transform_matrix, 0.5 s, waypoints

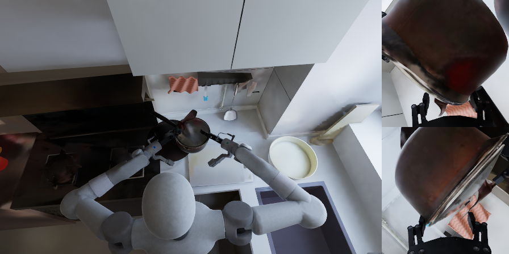R 480 -171 235, 72 56 -40, -11 67 73, 71. L 511 -6 238, 64 -76 -11, 49 52 -70, 71. Camera -82 -50 1224, 53 -3 -85, -9 -100 -2
right matrix: -0.685 -0.114 0.720 0.480 0.481 0.671 0.564 -0.171 -0.547 0.733 -0.405 0.235; gripper: 0.071
left matrix: -0.594 0.489 0.638 0.511 -0.393 0.516 -0.761 -0.006 -0.701 -0.704 -0.114 0.238; gripper: 0.071

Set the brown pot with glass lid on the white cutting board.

right matrix: -0.632 -0.070 0.772 0.446 0.548 0.663 0.509 -0.219 -0.547 0.745 -0.381 0.227; gripper: 0.070
left matrix: -0.655 0.577 0.489 0.482 -0.299 0.397 -0.868 -0.089 -0.694 -0.714 -0.087 0.227
